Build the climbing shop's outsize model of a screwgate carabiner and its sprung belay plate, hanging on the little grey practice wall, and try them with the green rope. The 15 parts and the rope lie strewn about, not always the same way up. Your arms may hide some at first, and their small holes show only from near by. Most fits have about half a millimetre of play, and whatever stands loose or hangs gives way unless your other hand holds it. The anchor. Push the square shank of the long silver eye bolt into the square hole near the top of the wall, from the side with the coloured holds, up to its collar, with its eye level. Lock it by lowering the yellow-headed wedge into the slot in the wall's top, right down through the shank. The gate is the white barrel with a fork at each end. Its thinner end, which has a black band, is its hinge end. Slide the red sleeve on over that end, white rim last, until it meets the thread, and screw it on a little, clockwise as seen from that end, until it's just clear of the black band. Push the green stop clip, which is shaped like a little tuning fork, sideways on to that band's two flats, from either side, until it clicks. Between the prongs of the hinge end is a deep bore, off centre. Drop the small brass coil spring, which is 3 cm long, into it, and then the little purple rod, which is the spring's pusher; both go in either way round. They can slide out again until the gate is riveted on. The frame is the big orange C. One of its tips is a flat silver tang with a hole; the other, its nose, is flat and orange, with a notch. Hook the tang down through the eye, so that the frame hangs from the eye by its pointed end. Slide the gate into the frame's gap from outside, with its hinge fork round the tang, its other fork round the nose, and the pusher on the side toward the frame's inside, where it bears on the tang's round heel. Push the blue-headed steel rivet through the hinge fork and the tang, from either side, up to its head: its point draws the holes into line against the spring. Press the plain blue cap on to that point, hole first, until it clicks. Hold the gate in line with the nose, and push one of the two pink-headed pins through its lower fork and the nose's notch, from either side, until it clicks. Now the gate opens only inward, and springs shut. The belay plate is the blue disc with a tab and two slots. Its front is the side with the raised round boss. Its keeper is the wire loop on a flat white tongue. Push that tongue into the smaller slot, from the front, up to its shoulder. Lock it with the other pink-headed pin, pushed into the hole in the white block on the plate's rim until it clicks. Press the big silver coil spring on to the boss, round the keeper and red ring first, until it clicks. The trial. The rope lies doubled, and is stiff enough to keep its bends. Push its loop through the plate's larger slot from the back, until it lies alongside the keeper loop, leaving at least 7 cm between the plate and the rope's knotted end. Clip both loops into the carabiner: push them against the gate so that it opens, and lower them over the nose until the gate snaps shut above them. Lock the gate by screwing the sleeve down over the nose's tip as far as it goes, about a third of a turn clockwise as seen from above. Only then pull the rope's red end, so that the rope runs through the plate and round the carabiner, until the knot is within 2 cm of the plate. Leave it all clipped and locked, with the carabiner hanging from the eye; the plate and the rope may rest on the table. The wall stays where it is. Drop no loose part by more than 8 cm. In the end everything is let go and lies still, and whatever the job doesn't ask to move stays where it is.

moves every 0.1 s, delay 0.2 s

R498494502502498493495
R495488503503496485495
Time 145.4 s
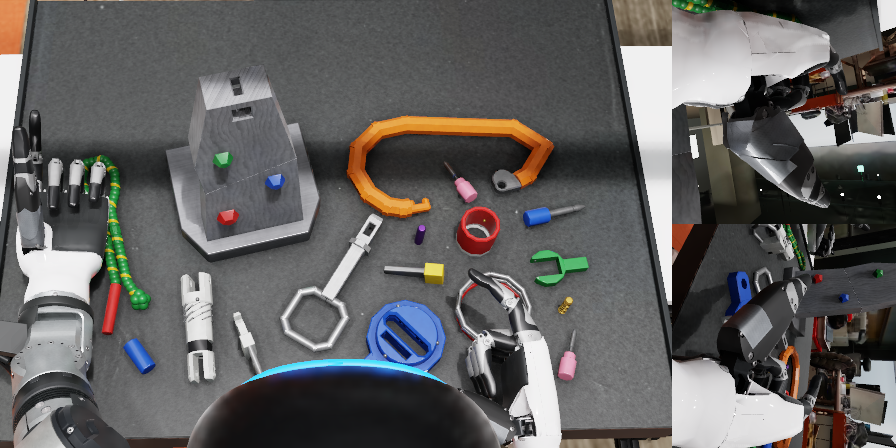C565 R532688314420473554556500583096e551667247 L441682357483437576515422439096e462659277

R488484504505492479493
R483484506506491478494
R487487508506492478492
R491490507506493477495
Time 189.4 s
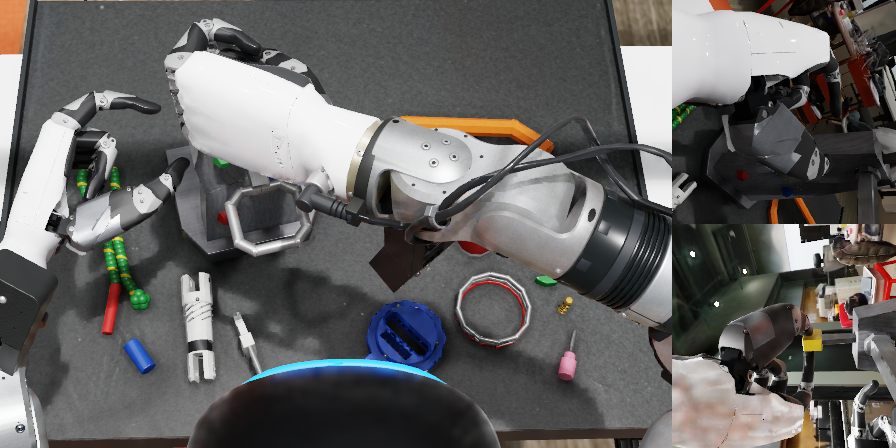C565 R490638347481539590402502479012e563624292 L475655340588499548548518414041e458667253

R499506500
R499506499
R499507499
R499508499
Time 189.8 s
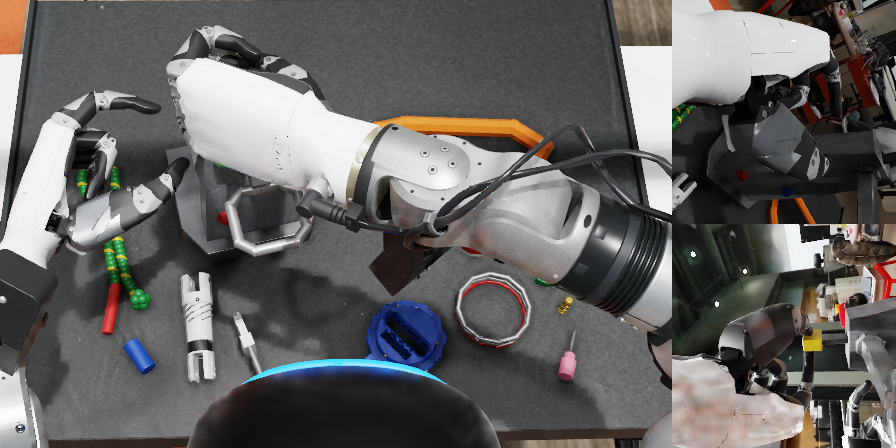C565 R490640347481539590402502479012e564625292 L475655340588499548548518414041e458667253

R499510499
R500500500500500500494
R500500500
hold
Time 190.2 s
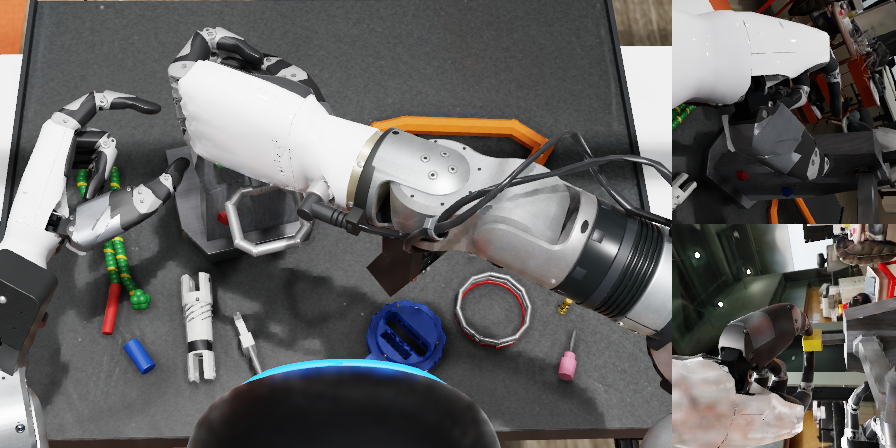C565 R489640347481537591402501479012e564626292 L475655340588499548548518414041e458667253

hold
R499501499
R499501498499499498494
R499502498
R499503498
R499503498
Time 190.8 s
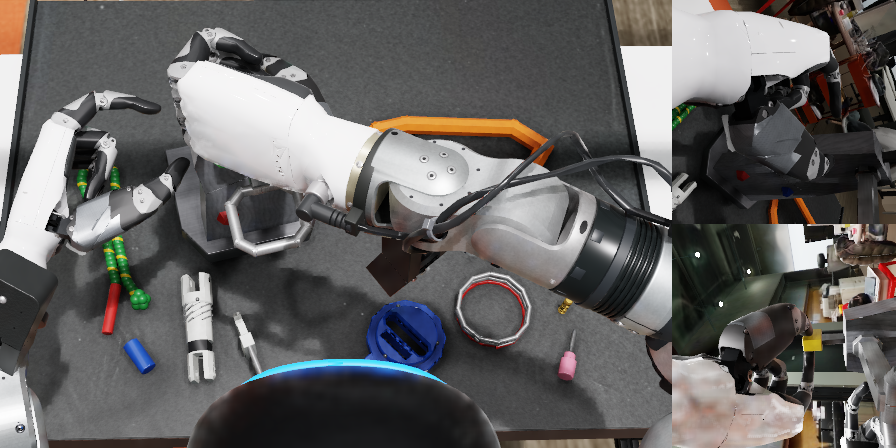C565 R489640347481537591402502479012e564626292 L475655340588499548548518414041e458667253

R499504498
R499505498
R499506498
R499507498
R499508498
R499509498
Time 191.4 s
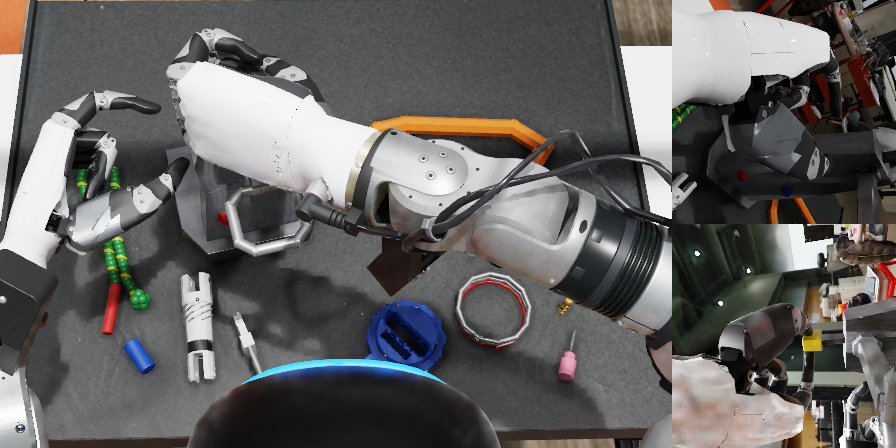C565 R489640347481537591402502479012e564626292 L475655340588499548548518414041e458667253

R499510498
R499510497
R500500500500500500494
hold
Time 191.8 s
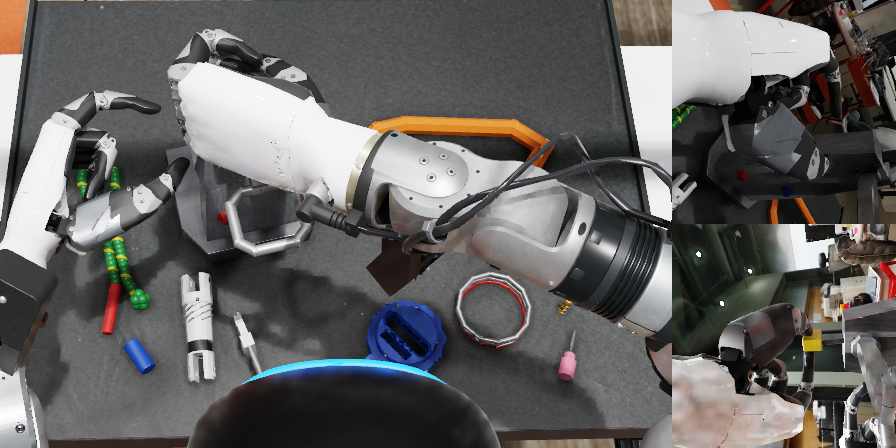C565 R489640348481537591402502479012e564626292 L475655340588499548548518414041e458667253

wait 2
R500500499
R499499498499499499494
R499498498
R499497497498498499494
R499497497
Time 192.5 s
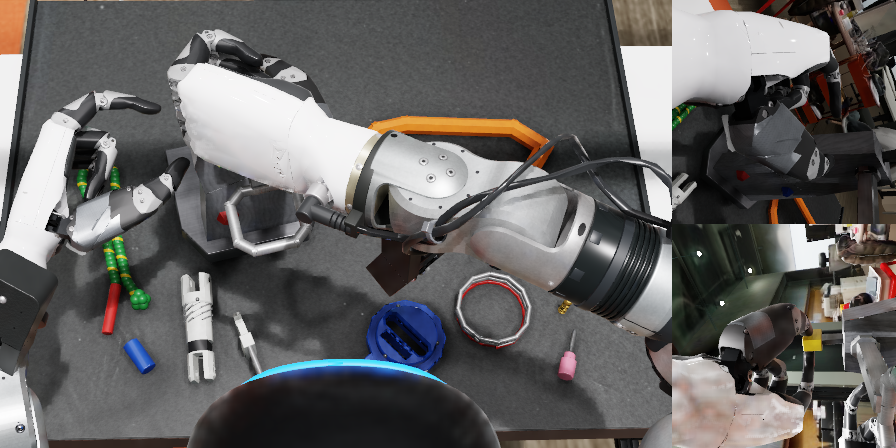C565 R489640347481537591402503479012e564626292 L475655340588499548548518414041e458667253

R499497498
R499497499
R499498499
R499498499
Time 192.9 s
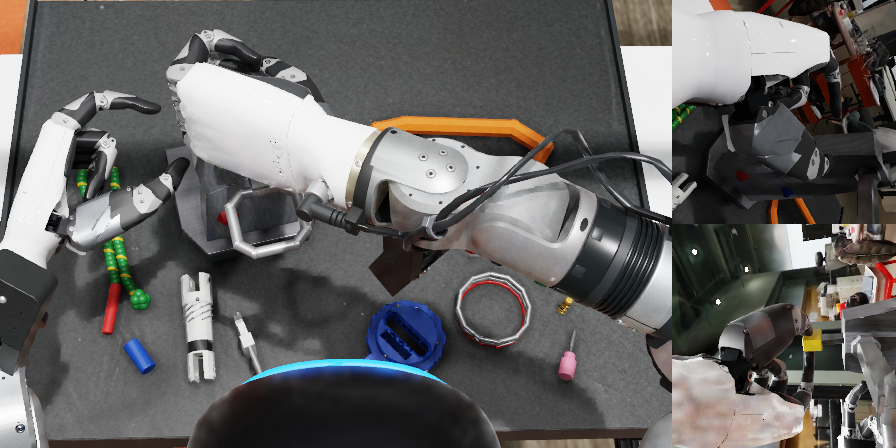C565 R489640347481538590402503478012e564625292 L475655340588499548548518414041e458667253

R499497498
R499497498
R499498499
R499498499
R499497499
R499500499
R499501498
R500502499
R500503499
R499503498
R499504497
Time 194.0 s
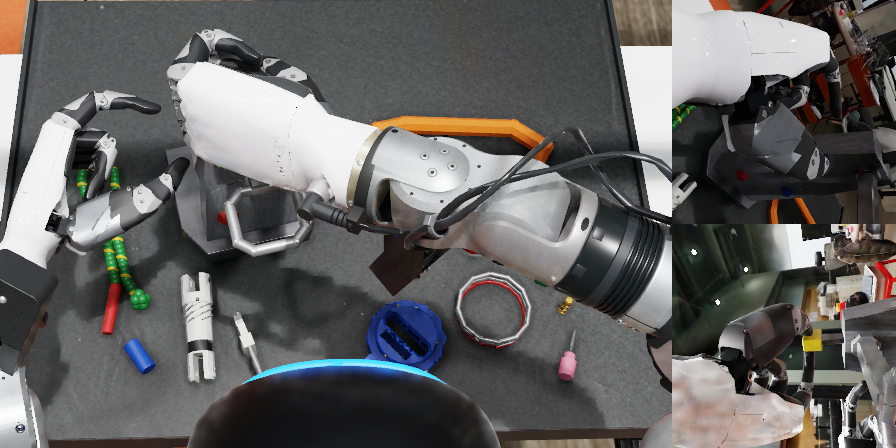C565 R489640347481538590402502478012e564625292 L475655340588499548548518414041e458667253

R498504498
R497505499
R498505499
R500506500
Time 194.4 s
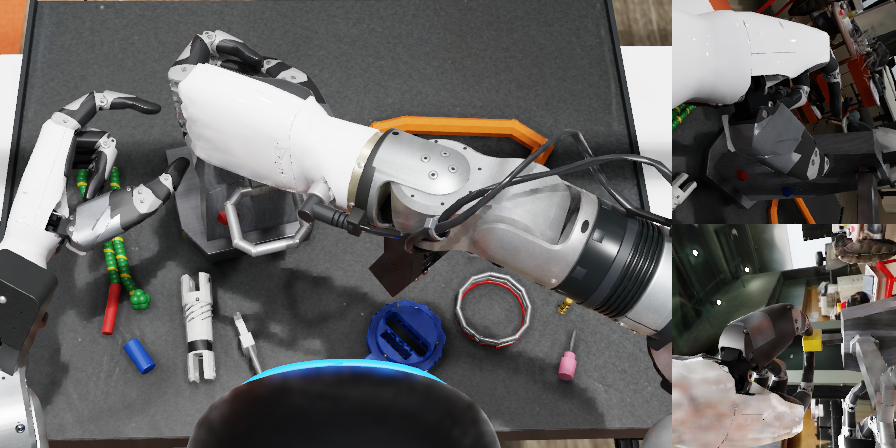C565 R489641347481538590402502478012e564626292 L475655340588499548548518414041e458667253

R500506498
R500507497
R499507497
R498507497
